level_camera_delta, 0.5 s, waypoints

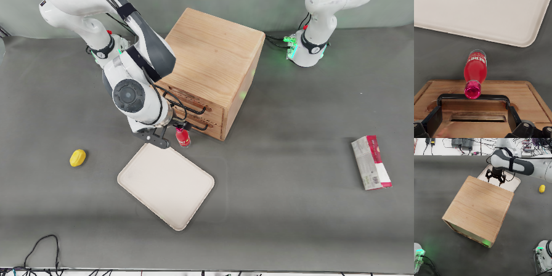R -141 713 324, 11 96 25, -91 0 41, 88. Camera 939, -3 94 34, 100 3 0

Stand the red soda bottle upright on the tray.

R505538496500500500500
